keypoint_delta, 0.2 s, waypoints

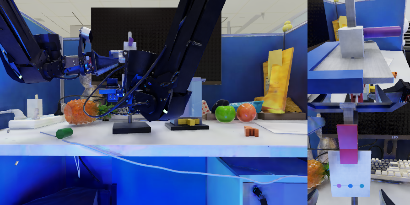R -67 -34 534, -20 -17 96, 98 0 20, 66. L -119 -113 554, 96 -12 24, 25 2 -97, 46. Camera 99, 0 2 100, 100 1 0

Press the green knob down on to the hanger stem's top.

R556472465476496479460496501 L483511468499530531489546517
